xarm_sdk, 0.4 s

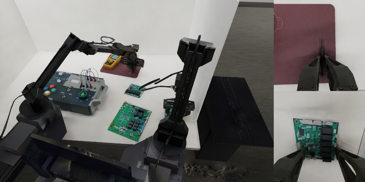R 261 -305 16, 7 1 -100, 19 -98 0, 65. L 551 20 23, 41 1 -91, 2 -100 0, 7. Camera -368 -282 819, 66 20 -72, 29 -96 0
right.set_servo_cartesian([260.7, -305.1, 16.1, 179.7, -4.0, 10.7])
right.set_gripper_position(812)
left.set_servo_cartesian([550.8, 19.6, 23.1, -179.9, -24.5, 1.0])
left.set_gripper_position(88)

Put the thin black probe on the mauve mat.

right.set_servo_cartesian([256.9, -305.0, 17.1, 179.8, -3.9, 10.6])
right.set_gripper_position(773)
left.set_servo_cartesian([550.2, 19.3, 14.5, -179.8, -24.5, 1.0])
left.set_gripper_position(0)
